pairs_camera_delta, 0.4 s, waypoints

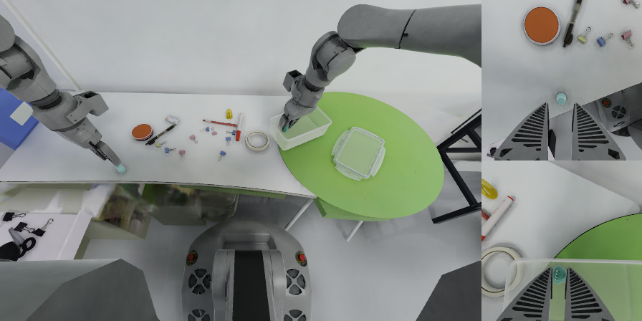R 178 -135 769, -11 34 93, 90 -36 24, 25. L -426 -5 634, 0 54 84, 91 36 -23, 46. Base. Head 0 57. Camera 608, 0 -54 -84

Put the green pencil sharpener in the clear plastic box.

R: position x=+0 y=+0 z=+0 rotation rx=+0.1 ry=-0.1 rz=+0.1 grip=+13 | L: position x=+0 y=+0 z=+0 rotation rx=+0.1 ry=+0.0 rz=+0.0 grip=-1
